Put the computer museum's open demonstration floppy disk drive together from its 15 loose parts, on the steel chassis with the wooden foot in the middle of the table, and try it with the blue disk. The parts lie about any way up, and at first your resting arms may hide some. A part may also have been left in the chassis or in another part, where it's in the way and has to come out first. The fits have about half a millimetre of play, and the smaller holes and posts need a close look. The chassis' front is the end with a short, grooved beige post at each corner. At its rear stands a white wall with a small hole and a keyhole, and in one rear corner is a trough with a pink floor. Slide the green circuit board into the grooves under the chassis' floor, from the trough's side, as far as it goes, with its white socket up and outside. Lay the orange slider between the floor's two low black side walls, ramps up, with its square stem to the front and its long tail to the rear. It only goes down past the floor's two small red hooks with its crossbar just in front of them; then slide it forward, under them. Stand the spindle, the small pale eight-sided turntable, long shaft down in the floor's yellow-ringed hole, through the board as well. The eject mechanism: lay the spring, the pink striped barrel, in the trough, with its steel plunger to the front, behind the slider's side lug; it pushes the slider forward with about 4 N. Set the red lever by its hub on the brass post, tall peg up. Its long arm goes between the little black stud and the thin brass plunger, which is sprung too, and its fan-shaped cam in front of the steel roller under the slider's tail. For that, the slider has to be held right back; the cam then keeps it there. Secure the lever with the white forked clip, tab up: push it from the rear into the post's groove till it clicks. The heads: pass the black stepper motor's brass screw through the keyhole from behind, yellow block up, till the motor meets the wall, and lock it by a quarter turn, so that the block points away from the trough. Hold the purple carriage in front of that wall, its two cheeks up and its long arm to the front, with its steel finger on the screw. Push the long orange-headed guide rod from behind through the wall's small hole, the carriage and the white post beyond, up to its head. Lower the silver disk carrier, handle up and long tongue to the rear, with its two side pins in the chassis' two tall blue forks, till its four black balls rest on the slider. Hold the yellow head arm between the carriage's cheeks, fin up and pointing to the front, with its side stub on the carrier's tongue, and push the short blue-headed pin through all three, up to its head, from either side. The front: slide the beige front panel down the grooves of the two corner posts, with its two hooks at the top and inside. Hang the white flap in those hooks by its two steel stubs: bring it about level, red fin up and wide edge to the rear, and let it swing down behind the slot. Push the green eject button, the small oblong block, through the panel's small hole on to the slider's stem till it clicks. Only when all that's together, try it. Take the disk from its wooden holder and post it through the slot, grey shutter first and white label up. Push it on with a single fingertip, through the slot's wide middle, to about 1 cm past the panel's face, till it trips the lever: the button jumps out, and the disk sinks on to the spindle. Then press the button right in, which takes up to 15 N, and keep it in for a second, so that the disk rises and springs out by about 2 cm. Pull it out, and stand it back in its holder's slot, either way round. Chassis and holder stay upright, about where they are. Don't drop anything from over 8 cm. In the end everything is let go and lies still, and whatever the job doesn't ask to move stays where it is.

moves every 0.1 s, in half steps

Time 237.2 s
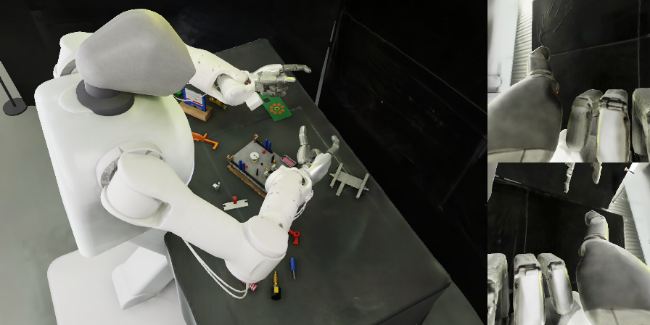C552 R557763475496497600412453495095e508724361 L546747518584484448554540574097e423718538

R510484489483494496489 L482498504506506517489
R520468481463490492489 L463496511514514532489
R532452472452488489483 L450490522518518541484
R535448467448484488487 L443488519520520549488
R539444464446484488483 L443486521522520550485
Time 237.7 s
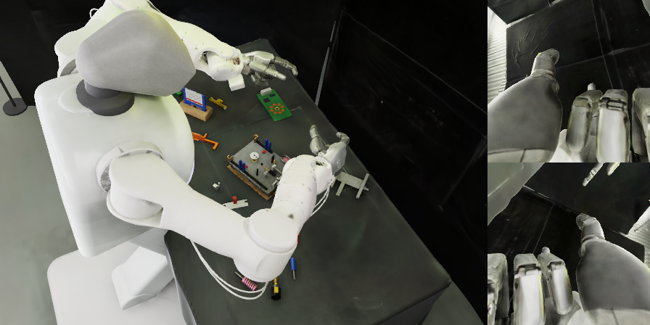C552 R563754468485537592408460501066e511707356 L535746521573522435549548572070e413702546

R535444467444484488488 L443488521522522550490
R534444470445484486482 L443488519520522549486
R536444469445484486486 L443488519520520549489
R534444470446484488483 L442488518522520550484
R534446470446482488488 L444488517522522550488
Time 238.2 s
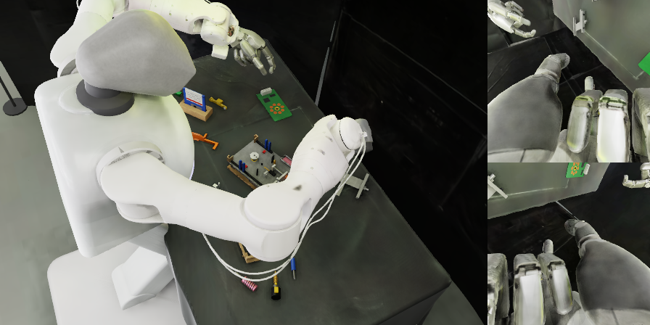C552 R572740459480580556404473504033e513688359 L519744525537564432539556573040e406685546

R532446470444482488487 L444488517520522549485
R532446472443484486491e500418564 L444490515520522549489
R532446472445484486500e494416573 L446482517524522550492e562356438
R533442474446482488500 L446482517524522550500e571372424
R531446474444482488500 L448486516522524550500
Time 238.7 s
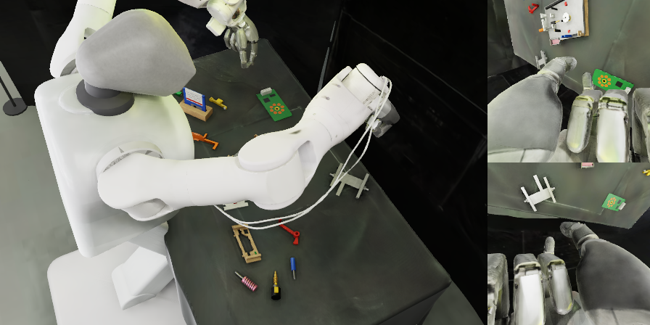C552 R581725450485599503401485500021e513671376 L503742530486582444526557577021e419658534

R529450475446482488500 L446490515522524550500
R524460480457486490500e480460574 L445490513522522548500
R517468486466490494500e478466565 L448490514522522548500e572462413
R509480494483494496500 L456494512518518541500e560480431
L467494508514514532500
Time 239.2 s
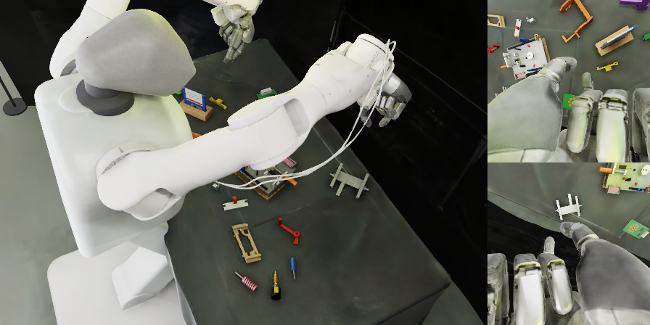C552 R586717446493596471401491494021e510664392 L489740534443575465518552583021e435647515

L482498504506506517500
Re495492505 L496500501e509498488
Re495492505 Le504496491
hold
hold
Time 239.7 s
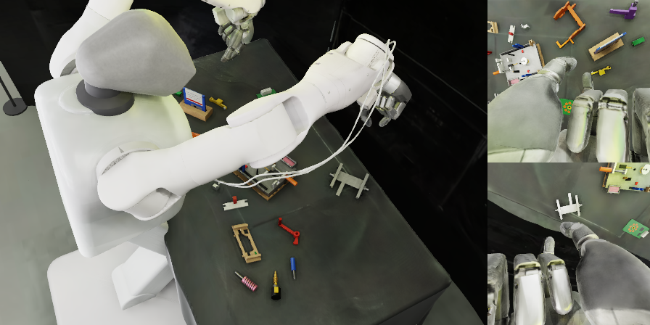C552 R586717446493596472401491493021e509663392 L488739534439573468517552584021e438647512

hold
hold
hold
hold
hold
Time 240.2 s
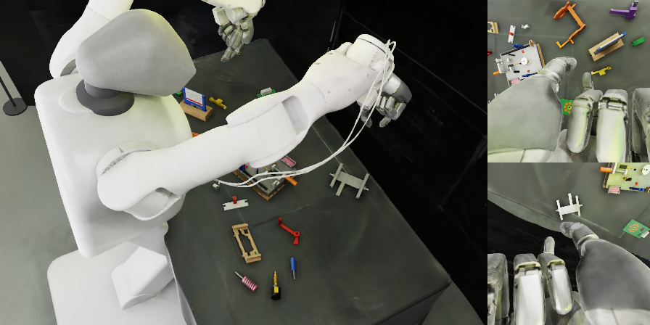C552 R586717446493596471401491494021e509663392 L488739534439572467517552584021e438647512

R482524502502492500500
R464548504503486497500
R453566503505482497500
R446576504505476497500
R446580504505476497506e496492466
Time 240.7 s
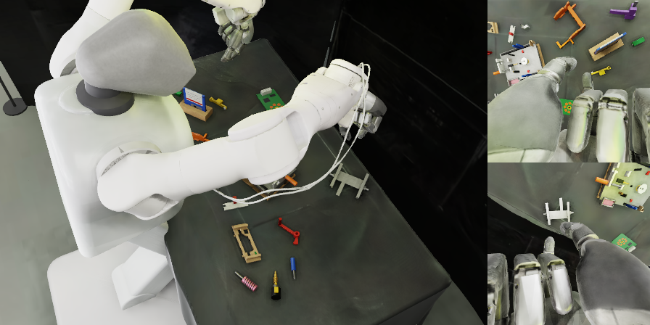C552 R574734448500597475403494476021e510662381 L488739534439572467517552584021e438647512

R444580505507476496506e497494476
R442580505507474494500
R444582505505476497500
R444582507505476497505
R442582507505476497505
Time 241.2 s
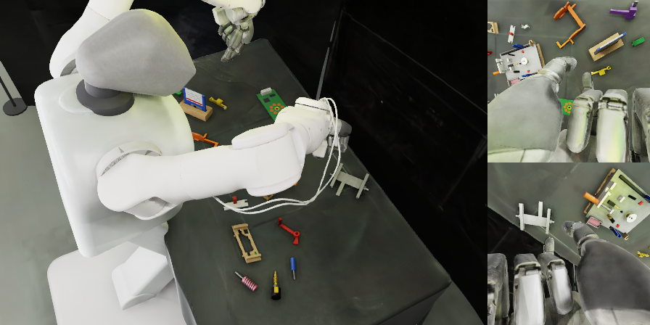C552 R558756450510598482412500453026e511665376 L488739534439572467517552584021e438647512

R442582505505476497500
R442582505505474497500e509520512
R444580505505476497500e509522521
R444578507505476497500
R456564506505482497500
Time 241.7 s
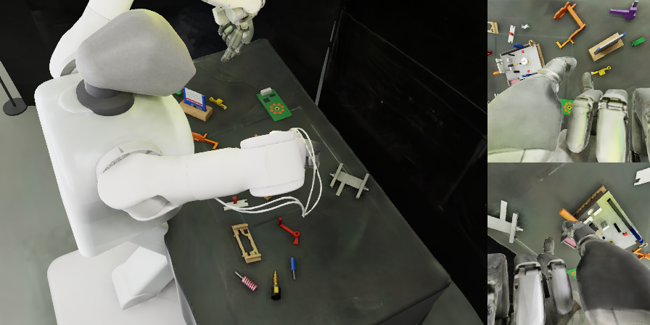C552 R543777452516598491425506434027e514671379 L488739534439572467517552584021e438647512

R466548504503486497500
R482524500502492500500
R496506499
hold
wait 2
R506524499498502499496
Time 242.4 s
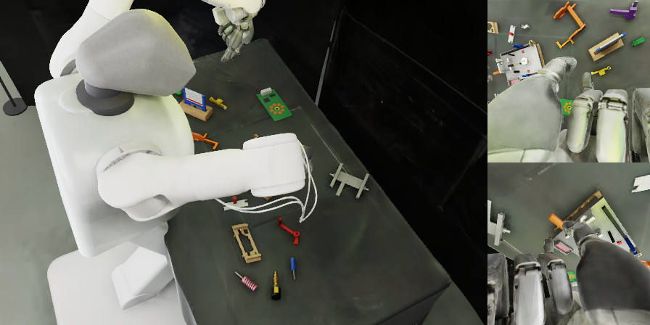C552 R540783452517598493428508431027e515675381 L488739534439572467517552584021e438647512

R510546500
R506542501
R504532499
R504524499
R504520499
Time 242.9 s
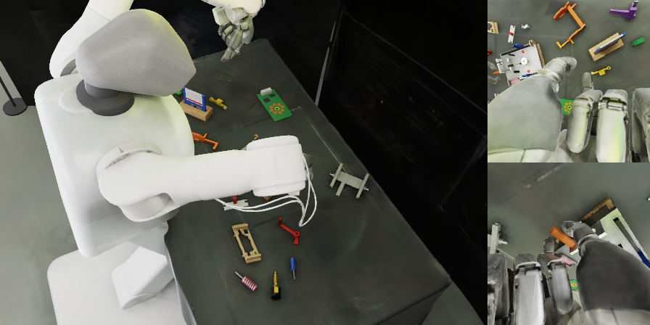C552 R542792452518598492428507431026e516681385 L488739534439572467517552584021e438647512

R502510500500500500491
R500502498500500500491
R500500500500500500492
R500500500500500500495e499492513
R500500500500500500487e497492513
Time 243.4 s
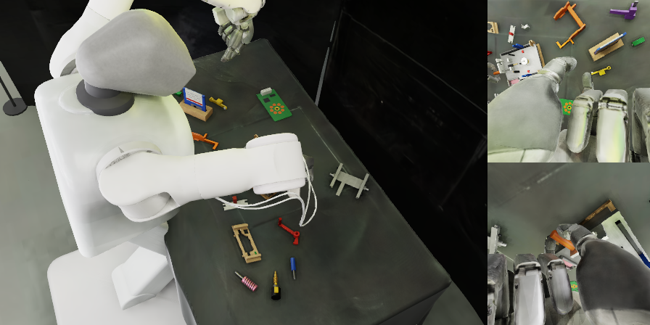C552 R542793452518598492428507431011e516681386 L488739534439572467517552584021e438647512

R500500500500500500489
R500500500500500500492
R500500500500500500492
R500500500500500500492
hold
hold
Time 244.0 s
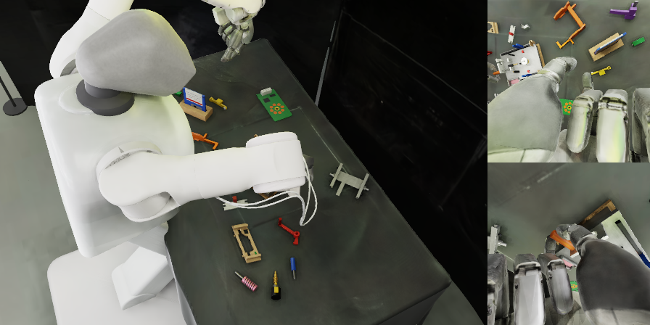C552 R542793452518598492428507431010e516681386 L488739534439572467517552584021e438647512

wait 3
R505500495
R512500489
R515500486
R510500489
R510500489
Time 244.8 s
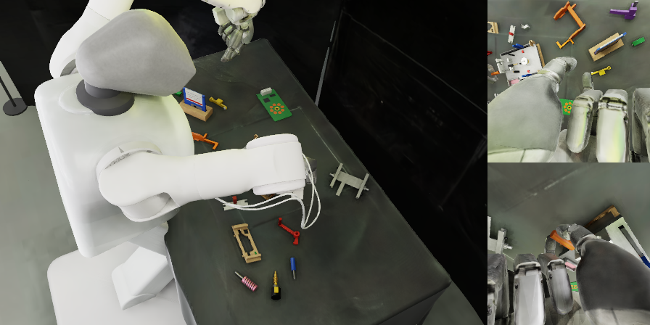C552 R544793450518598492428507431010e516681385 L488739534439572467517552584021e438647512

R513500487
R515500486
R512500489
R510500489
R513500487
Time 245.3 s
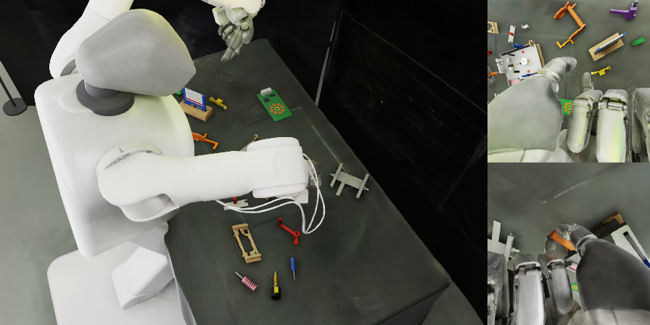C552 R548793446518598492428507431010e516681383 L488739534439572467517552584021e438647512

R513500487e498494500
R510500489e499494504
R510500489
R513500487
R515500486
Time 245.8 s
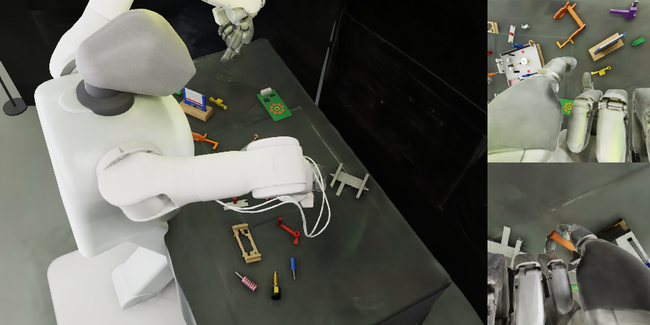C552 R551793443518598492428507431010e516680382 L488739534439572467517552584021e438647512

R512500489
R510500489
R511500487
R513500487
R512500489
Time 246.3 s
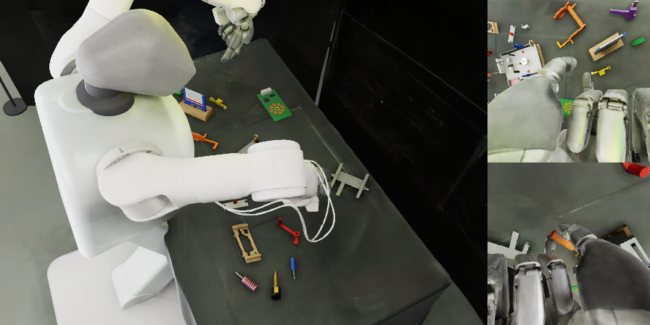C552 R554793440517598492428507431010e516680380 L488739534439572467517552584021e438647512

R507500494
hold
hold
hold
R520502473498504499492
R539506446497510497492
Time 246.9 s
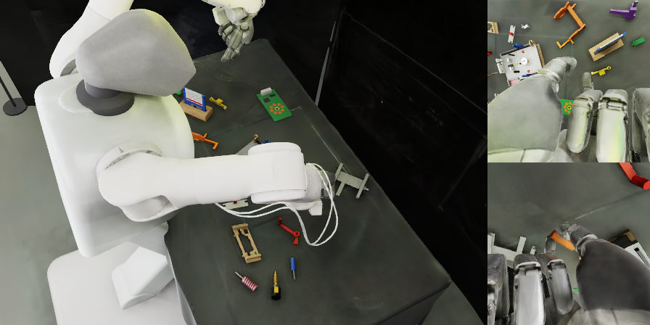C552 R557793436518598491426507433010e516681378 L488739534439572467517552584021e438647512

R553508428497512495492
R562510416495514495492
R556512421495514497492
R548514433497512497492
R528528461500506498492
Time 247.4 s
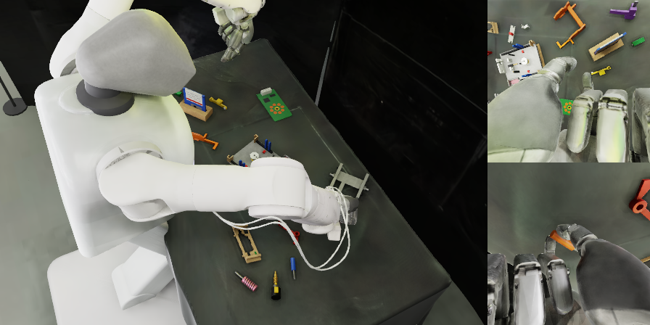C552 R571796417521597485420508441010e516683372 L488739534439572467517552584021e438647512

R507542486
R500536498
R500522500
R500510500
hold
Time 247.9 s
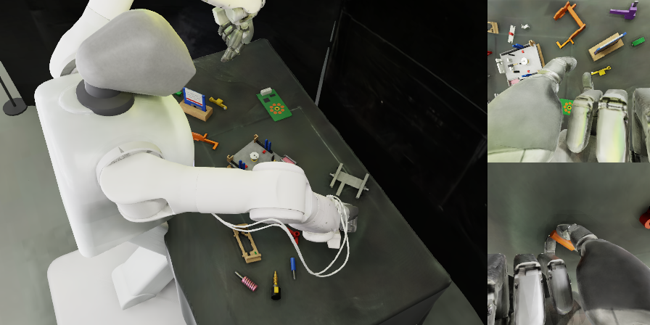C552 R572803416521597485419508441010e517689373 L488739534439572467517552584021e438647512

R500500500500502500514
R500500500500502500507
R500498500500500500509
R500494500500500500507
R500496500500500500510
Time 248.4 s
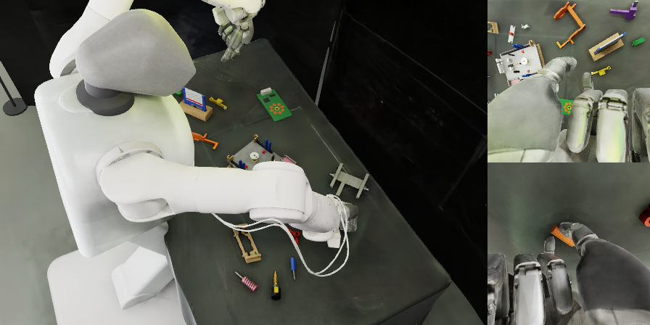C552 R572802416521597486419509442020e517689373 L488739534439572467517552584021e438647512

R500500500498500500507
hold
hold
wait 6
R496478501
R493456504
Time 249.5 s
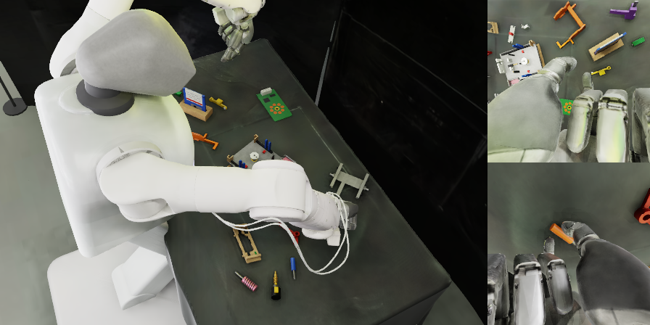C552 R571799416520597485419508442024e516686372 L488739534439572467517552584021e438647512

R487446513502500500509
R480446521502500500509
R469436534502498501515
R455426545505498503512
R446442558507498504506
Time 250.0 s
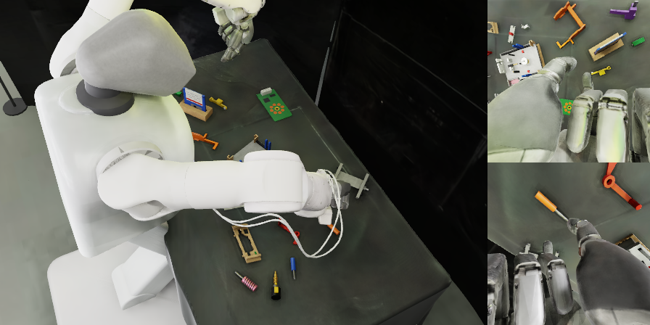C552 R562783425518598488420508441042e513673369 L488739534439572467517552584021e438647512

R438460568510496508500
R430476572513494511500
R429486574513494511500
R427490574513494511500
R427490574515494511500
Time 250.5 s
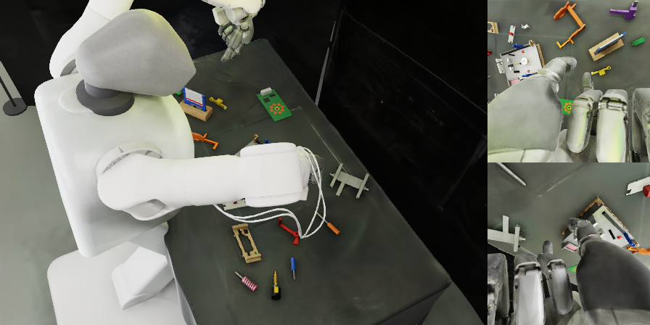C552 R542777445508600501422507438043e513671372 L488739534439572467517552584021e438647512

R427490574515494511500
R427490574513494511500
R427492574513494511500
R427492574513492511500
R430508572511494510500
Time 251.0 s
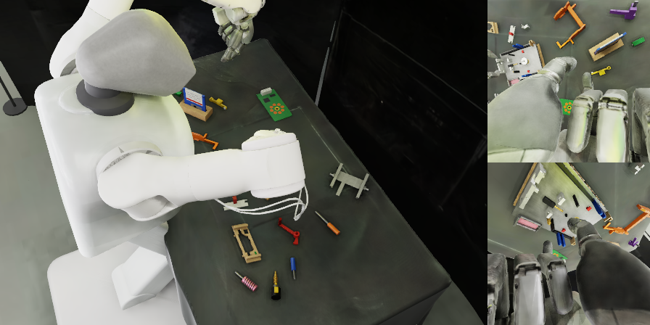C552 R523775466497599513425506434043e514673381 L488739534439572467517552584021e438647512

R434524569508496508500
R447528553505498505500
R460526538505498503500e497512556
R480514519e496500536
R495502505
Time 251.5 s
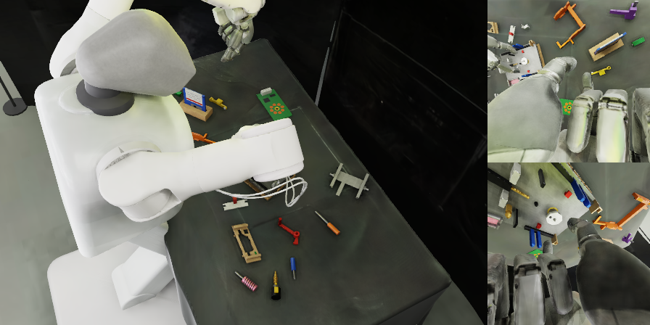C552 R512781476493598517426506433043e515678393 L488739534439572467517552584021e438647512

hold
hold
R501522504500502498496
R499544506
R497542505
R499530504
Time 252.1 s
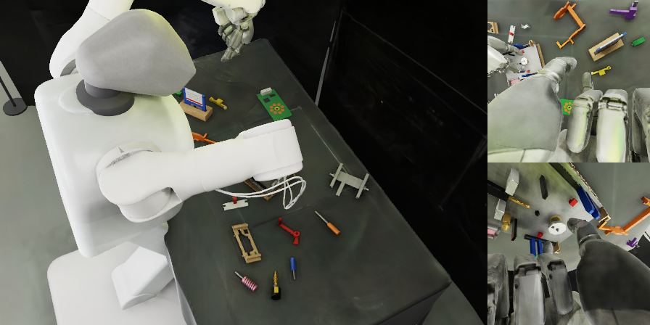C552 R512788477494598517426507433042e515683396 L488739534439572467517552584021e438647512

R499524502e494504528
R499522502e493500530
R499510502500498500491
R498502500498500500491
R500500500500500500492
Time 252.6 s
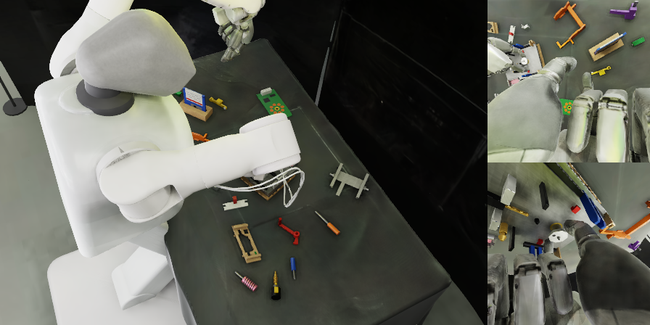C552 R512791478493598517426506433033e514684400 L488739534439572467517552584021e438647512

R500500500500500500495
R500500500500500500472e493488516
R500500500500500500473e492486518
R500500500500500500476
R500500500500500500476
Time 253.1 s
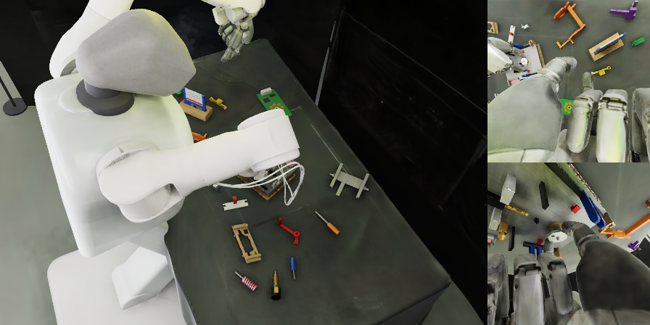C552 R512791478493598517426506433026e513682402 L488739534439572467517552584021e438647512

R500500500500500500476
hold
hold
hold
hold
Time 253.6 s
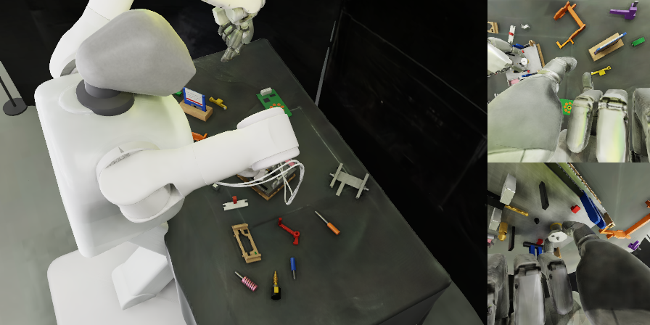C552 R512791478493598517426506433026e513682402 L488739534439572467517552584021e438647512

hold
R500492500
R500484500
R500482500
R500482500
R500482498e493476506
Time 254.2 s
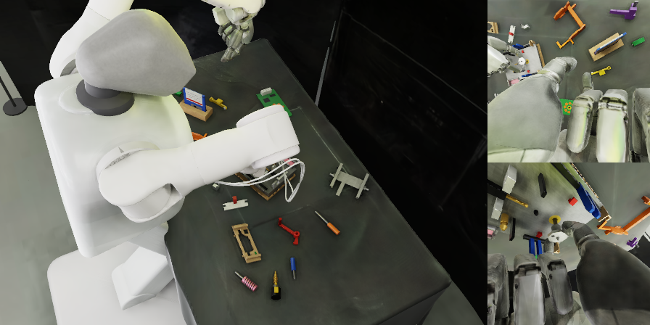C552 R512787478493598517426507433026e513679401 L488739534439572467517552584021e438647512

R500482498e492474508
R500482500
R500482500
R500482500
R500490500
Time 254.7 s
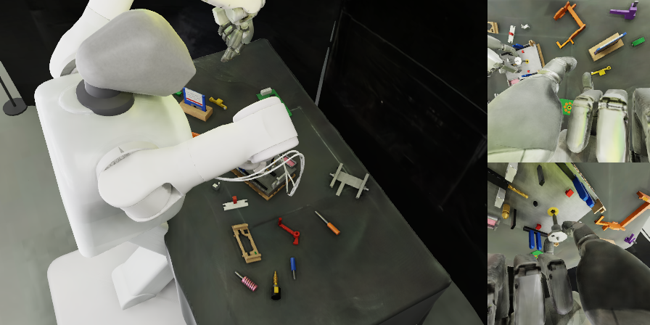C552 R512783478493598517426507433026e512674401 L488739534439572467517552584021e438647512

hold
Re496494507
Re496494507
hold
hold
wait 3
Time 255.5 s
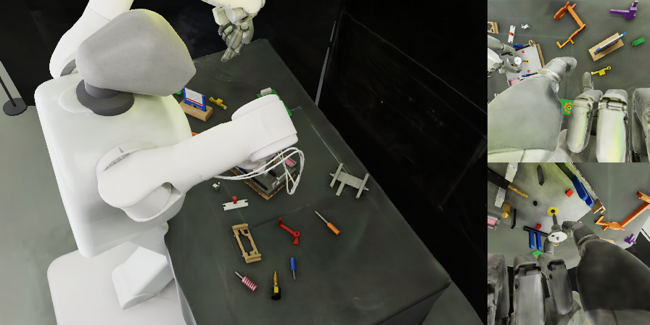C552 R512782478493598517426506433026e511673402 L488739534439572467517552584021e438647512

hold
hold
R502478500 L517524512509488486500
R504458501499502502490 L533548525518478473500
R534474506495512514490 L541564536525470465505e527508475
R564496510491520525490 L551574542528464461505e540514468
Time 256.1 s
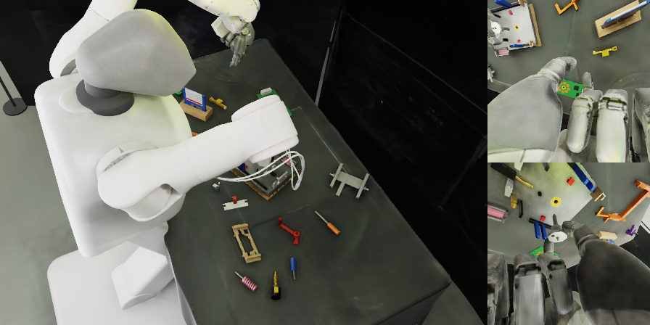C552 R517777479487598515422499438026e511672399 L496751540464588470510535593022e441649510

R583508512489526533490 L553576541530464460500
R593514513489530540490 L550576540530464460500
R593516513487532540490 L549576542530464460506e545548492
R590516514486530538490 L549578542528464461506e550562493
R571512512490522529490 L550578540528464461500
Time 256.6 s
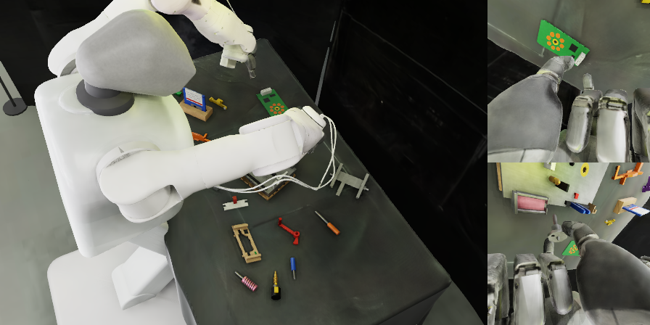C552 R542780482457590512414464464026e514685401 L511771552509599493483509598027e452662509

R551510509493518522490 L550580540530464460500
R526506504496508511490 L548578538530464460500
R502504501 L547578536528466461500
L538566530521472468500
L526554523515478476500
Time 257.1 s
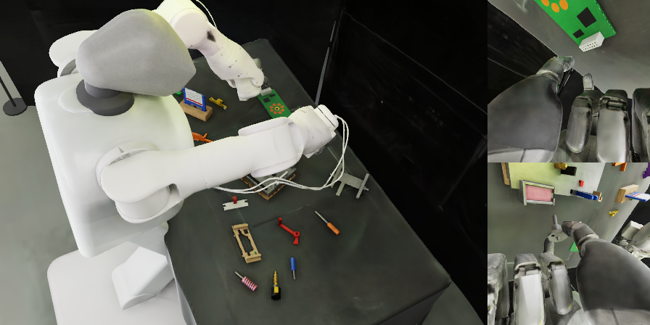C552 R547781483451587512415457469026e514690404 L524789562541588525454496589028e460689511

L513528511507490488500e511550485
L500510500e507510486
L504498499
hold
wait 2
L507522503
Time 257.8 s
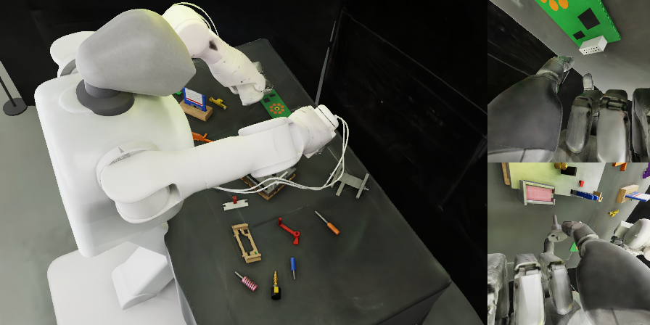C552 R547781483452587512415457469026e514690404 L525792563543586528452496588028e461696509

L514544505
L509546504498500500496
L507536504
L505526503
L504522501
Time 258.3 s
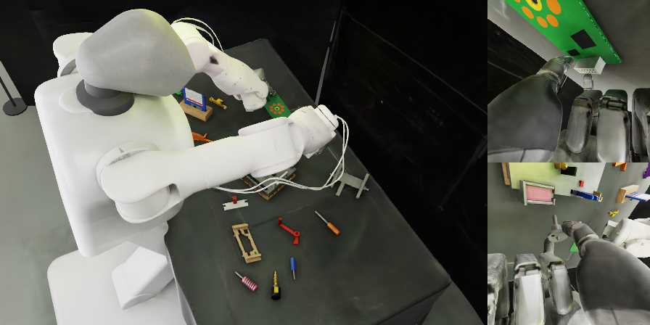C552 R547781483452587512415457469026e514690404 L527801565543586527452496588026e461707507

L502512501500500502493
L500504500500500502493
L500500500500500500493
L500502500500500500495
L500500500500500500486e506500488
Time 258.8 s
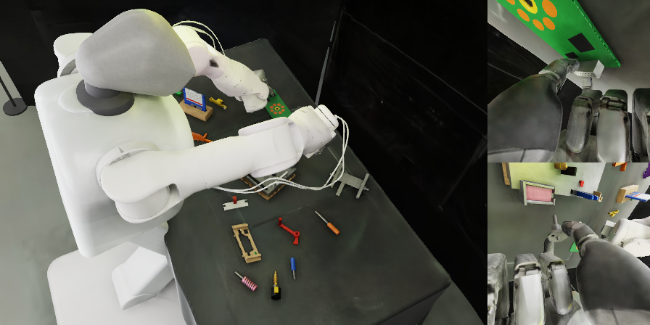C552 R547781483452587512415457469026e514690404 L528803565542586527452496588014e461709507

L500500498500500500488e506498488
L501498498500500500491
L499500502500500500491
L500478502500500500491
L500458500
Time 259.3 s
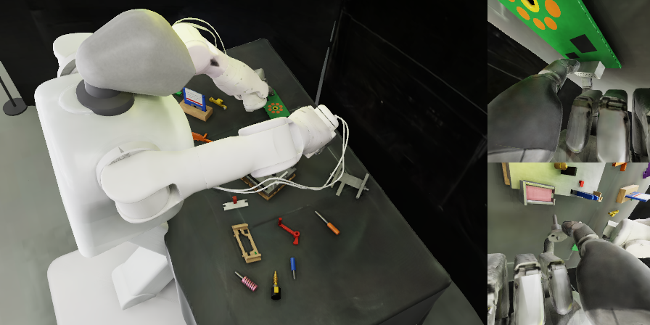C552 R547781483452587512415457469026e514690404 L527800565542587527452496588012e462706506

L504450501
L500454502
L500472502
L501492504
hold
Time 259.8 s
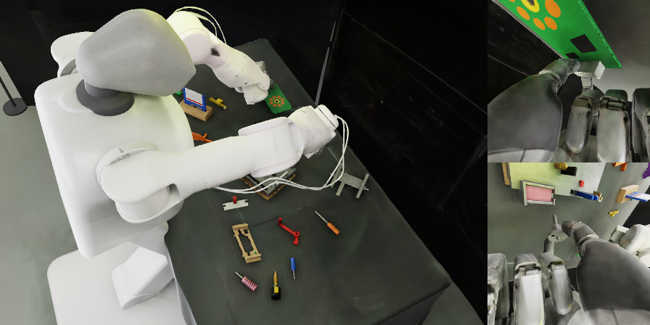C552 R547781483452587512415457469026e514690405 L528793565542587527452496588012e463698506

hold
hold
R513496503489494486490 L511502477500516500491
R526492504479486472490 L524502451500532500491
R535486510473480463490 L534502435500544498491
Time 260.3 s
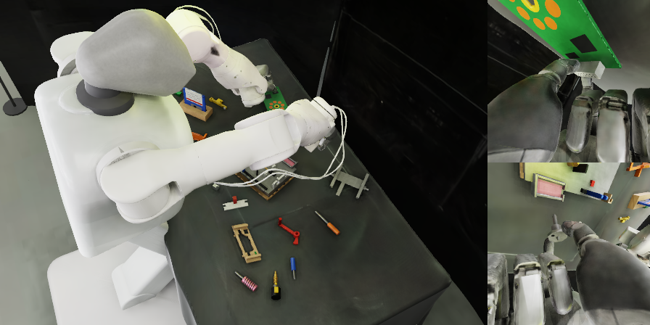C552 R551780484464593499412466467026e511689409 L532793557546586519468496595012e463696506

R542486511468478458490 L540504425501552498491
R538486512467476456490 L542504423502552500491
R537488510467476456490e477510540 L543504420500554500491
R531490509475482465490e486518526 L541504421500554500491e496502509
R522494507482486475490 L540506423502552500491e494508512
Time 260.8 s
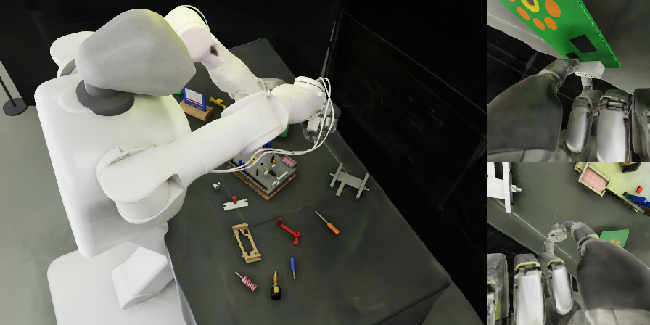C552 R561777486504595469411489456026e506689420 L543794535551586494519495598012e463694506

R512496506489492486490 L538508425500552500491
L539508421500554502491
Re509510488 L537506428502548500491
Re512512483 L532506435500542500491e497526503
L511512452500526500491e493518512
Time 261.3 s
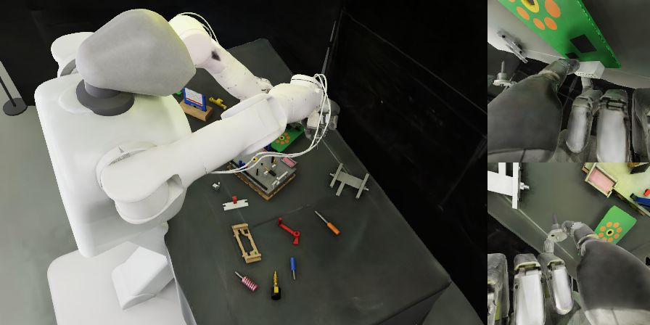C552 R562777486508594466412491454026e505691421 L553796516543586474560494580012e463699505

L492516473500510500491
L492510485
L499502496
hold
hold
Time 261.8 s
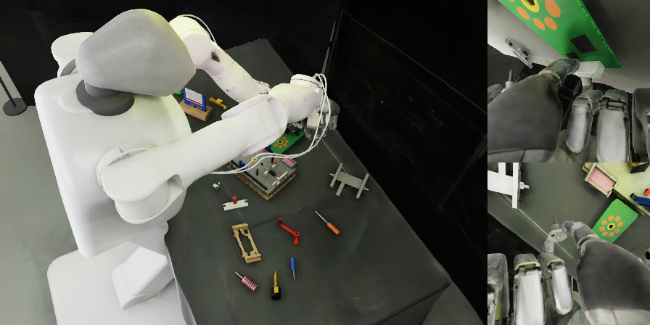C552 R562777486508594466412491454026e506691421 L552798513542586472562495578012e463700505

hold
hold
L498498499
L495498497
L497496497
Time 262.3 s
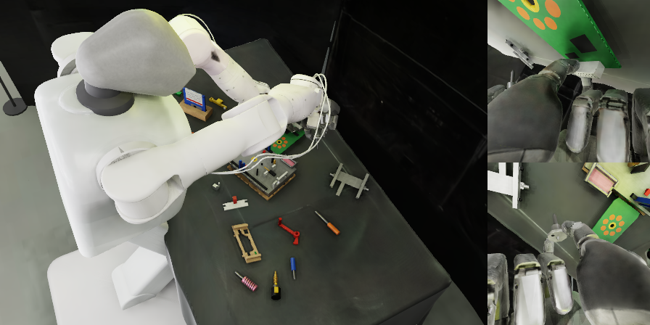C552 R562777486508594466412491454026e506692421 L551798512542586472562495578012e463700506

hold
L497498497e490502519
L495500495e489502523
L494502501
L495500497
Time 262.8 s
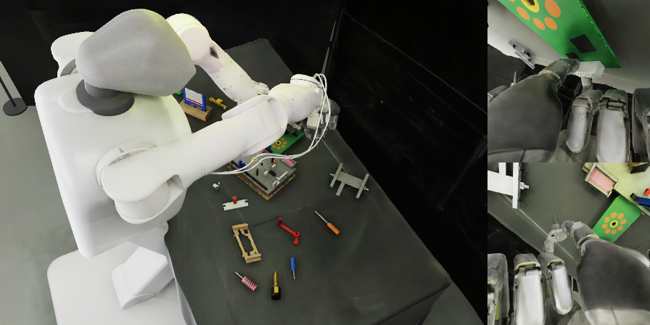C552 R562777486508594466412491454026e506692421 L550797511542586472563495578012e462699508

L495500495
L495500497
L495500497e491502514
L495498497e490502519
L494500499
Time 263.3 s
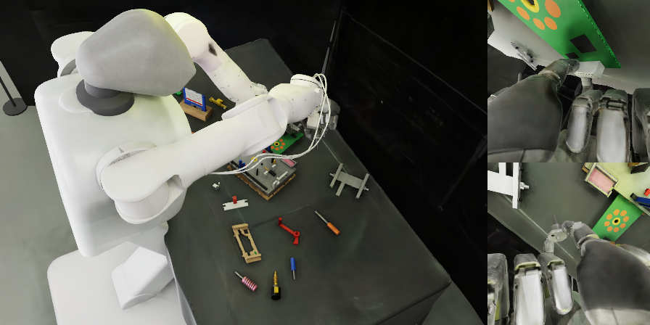C552 R562777486508594466412491454026e506692421 L549797510542586472563494578012e461699511

L495500497
L497500495
L497500495
L495500495
L495500495e493502514
